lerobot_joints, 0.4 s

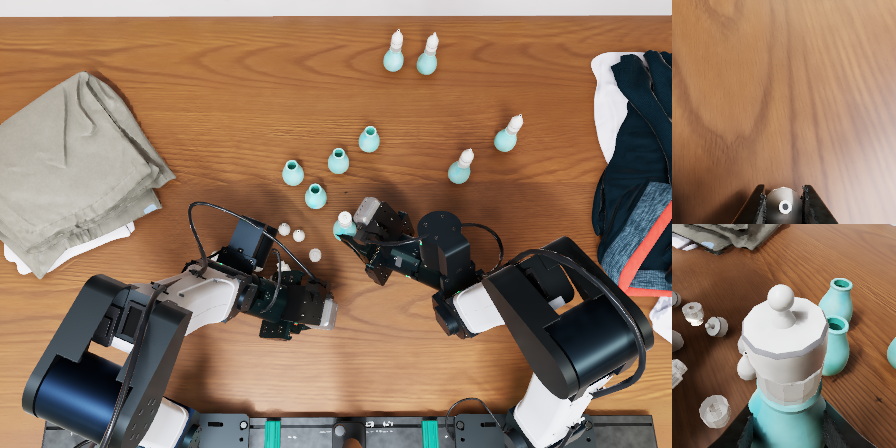R joints 28 108 24 60 -29 -11, 308 5 68, 48 80 -36, 85 -52 -1, 27. L joints -22 96 29 -11 47 73, 177 44 23, -14 -73 -67, -98 18 0, 18. Camera 24 30 908, 33 -1 -94, 0 -100 1
{"right_j1.pos": 27.9, "right_j2.pos": 108.3, "right_j3.pos": 24.4, "right_j4.pos": 60.0, "right_j5.pos": -28.6, "right_j6.pos": -11.4, "right_grip.pos": 28, "left_j1.pos": -22.0, "left_j2.pos": 96.3, "left_j3.pos": 29.3, "left_j4.pos": -10.8, "left_j5.pos": 47.1, "left_j6.pos": 73.2, "left_grip.pos": 19}

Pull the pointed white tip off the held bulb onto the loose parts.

{"right_j1.pos": 27.9, "right_j2.pos": 108.3, "right_j3.pos": 24.4, "right_j4.pos": 60.0, "right_j5.pos": -28.7, "right_j6.pos": -11.4, "right_grip.pos": 17, "left_j1.pos": -22.0, "left_j2.pos": 96.6, "left_j3.pos": 29.3, "left_j4.pos": -10.8, "left_j5.pos": 47.0, "left_j6.pos": 73.0, "left_grip.pos": 8}
